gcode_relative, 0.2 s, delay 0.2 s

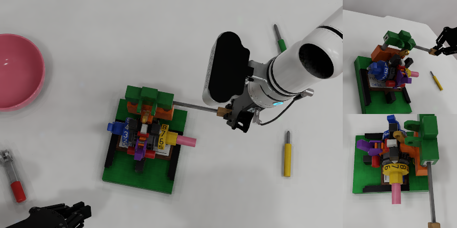R 381 -115 128, 8 26 -96, 96 -28 0, 12. L 233 133 172, 37 -77 -53, -48 -64 60, 12. Camera 102 9 1035, 30 -3 -95, -9 -100 0

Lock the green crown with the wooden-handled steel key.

T1 G91 G1 X1.4 Y4.6 Z-0.2 A0.0 B0.0 C0.0 S0.0
T2 G91 G1 X0.0 Y0.0 Z0.0 A0.0 B0.0 C0.0 S10.4
